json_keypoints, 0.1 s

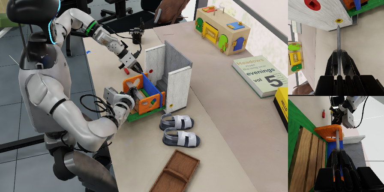R 287 24 94, 45 87 -17, 22 7 97, 6. L 344 193 52, 63 -24 -74, -78 -23 -59, 8. Camera 159 -756 767, 16 73 -67, 98 -21 0
{"right": {"points": [232.6, -81.0, 113.8, 284.2, 23.1, 80.9, 290.1, 24.9, 106.3]}, "left": {"points": [268.9, 221.6, 140.4, 333.6, 189.8, 43.6, 355.1, 196.0, 59.8]}}

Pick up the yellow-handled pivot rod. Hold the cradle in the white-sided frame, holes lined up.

{"right": {"points": [245.7, -77.5, 114.2, 298.3, 26.5, 83.8, 302.9, 27.9, 103.2]}, "left": {"points": [270.9, 215.0, 140.7, 338.0, 183.4, 45.8, 353.6, 187.9, 57.5]}}
